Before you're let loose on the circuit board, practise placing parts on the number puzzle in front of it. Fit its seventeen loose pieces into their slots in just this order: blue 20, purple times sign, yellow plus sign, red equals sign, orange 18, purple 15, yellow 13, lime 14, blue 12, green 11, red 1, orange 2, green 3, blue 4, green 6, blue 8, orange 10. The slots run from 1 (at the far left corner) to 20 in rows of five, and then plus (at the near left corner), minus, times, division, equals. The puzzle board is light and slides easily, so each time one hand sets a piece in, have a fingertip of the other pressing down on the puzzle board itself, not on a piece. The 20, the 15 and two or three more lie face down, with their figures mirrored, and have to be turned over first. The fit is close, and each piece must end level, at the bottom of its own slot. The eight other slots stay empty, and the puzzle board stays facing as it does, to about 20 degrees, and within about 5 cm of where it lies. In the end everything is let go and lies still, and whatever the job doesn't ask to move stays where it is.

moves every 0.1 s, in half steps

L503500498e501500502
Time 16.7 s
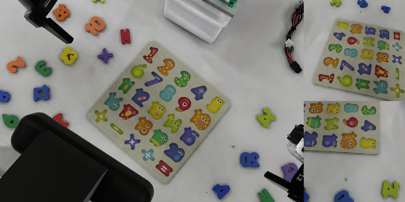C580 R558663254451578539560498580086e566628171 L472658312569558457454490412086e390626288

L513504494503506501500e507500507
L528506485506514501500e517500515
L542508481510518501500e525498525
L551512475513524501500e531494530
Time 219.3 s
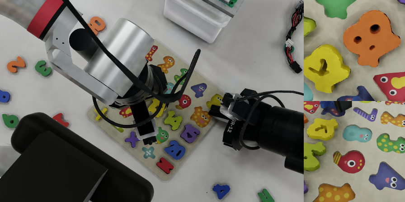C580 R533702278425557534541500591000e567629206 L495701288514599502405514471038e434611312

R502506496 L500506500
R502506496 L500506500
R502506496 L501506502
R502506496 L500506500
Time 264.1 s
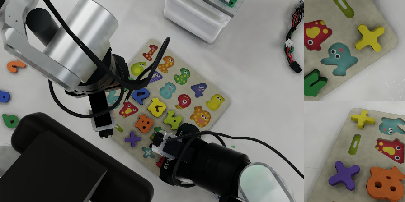C580 R502702260425556534541500591000e567631188 L477692292502600501405502470036e421605315

R504506495 L580530560493416493490e540524492
R502506496 L577528558493416493490e539524490
R502506496 L573526556492416491490e538524488
R504506495 L567522550490422492490e535522488
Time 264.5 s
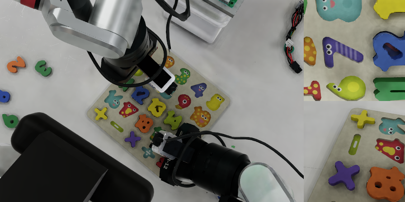C580 R502702260425556534541500591000e567631188 L492697304507600498440503420036e429609313

R504506495 L555518546489430493490e531518490
R502506496 L546514535490440495490e527514490
R502506496 L532510529492456495490e519510493
R504506495 L521504515495474496490e511506495
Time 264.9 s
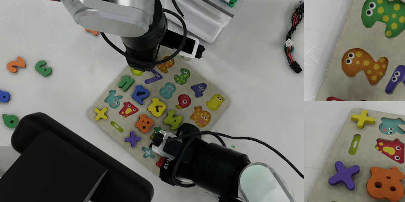C580 R502702260425556534541500591000e567631188 L500700311512599495474499403036e433612311

R504506495 L509500506499490498490e505502497
R502506496
R502506496
R504506495
R504506495
R502506496
R502506496
R504506495
R504506495
R502506496 L499504503
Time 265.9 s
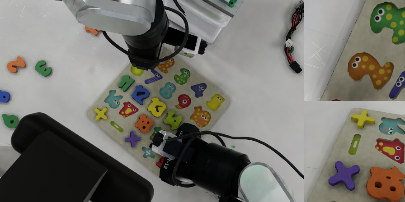C580 R502702260425556534541500591000e567631188 L501700311513599495476498403036e434612311

R502506496 L499506503
R504506495 L500506500
R504506495 L500506500
R502506496 L498508501
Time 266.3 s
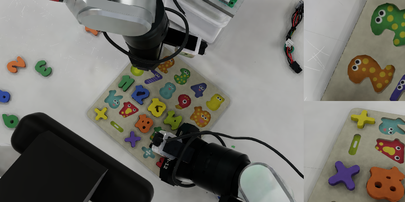C580 R502702260425556534541500591000e567631188 L501701311513599495477498403036e434613311

R502506496 L498506501
R504506495 L498506501
R504506495 L498508501
R502506496 L497508502
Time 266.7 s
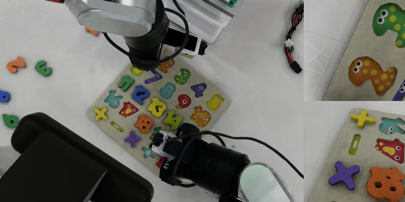C580 R502702260425556534541500591000e567631188 L501702311513599495477498403036e434614310

R502506496 L498508501
R504506495 L498508501
R504506495 L496506500
R502506496 L493504504
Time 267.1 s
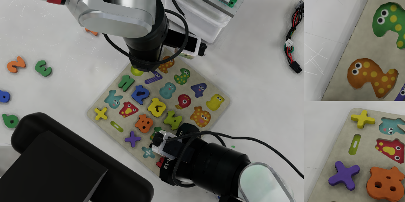C580 R502702260425556534541500591000e567631188 L501703311513599495477498403036e434614310

R502506496 L492502505
R504506495 L492502505
R504506495 L494502501502500503490
R502506496 L497502499503500508490
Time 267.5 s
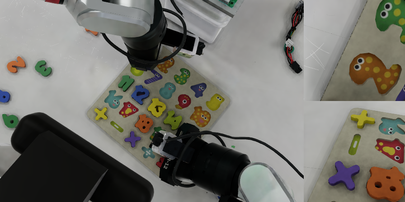C580 R502702260425556534541500591000e567631188 L500703312512599496477498403036e434614310

R502506496 L498502501504502510490
R504506495 L501502502503500508490
R504506495 L499502503503500508490
R502506496 L500500500504502507490
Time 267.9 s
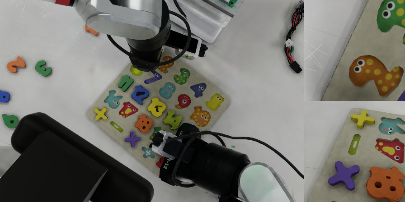C580 R502702260425556534541500591000e567631188 L500704311506600497477499403036e438614309

R502506496 L500500500504502507490
R504506495 L499502503503500508490
R504506495 L499502503503500508490
R502506496 L500500500503500508490
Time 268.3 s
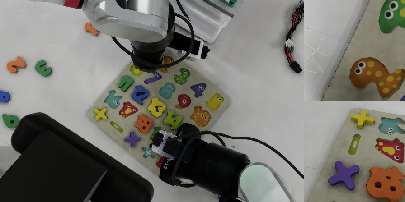C580 R502702260425556534541500591000e567631188 L500704312501600499477499403036e441614309

R502506496 L502500499
R504506495 L503502501
R504506495
R502506496 L498502501
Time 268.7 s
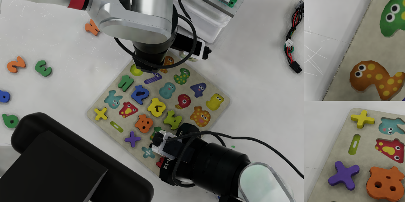C580 R502702260425556534541500591000e567631188 L501704312500600500477500403036e442614308

R502506496
R504506495
R504506495
R502506496
R502506496
R504506495
R504506495
R502506496
R502506496 L500500500500500500514
R504506495 L500500500500500500506
R504506495
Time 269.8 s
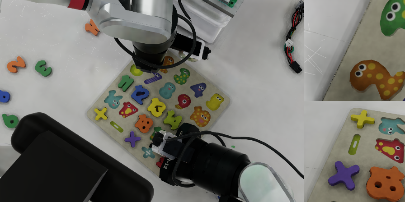C580 R502702260425556534541500591000e567631188 L501704312500600500477500403043e442614308

R502506496
R502506496
R504506495
R504506495
R502506496
R502506496
R504506495 L500488500
R504506495 L500476500
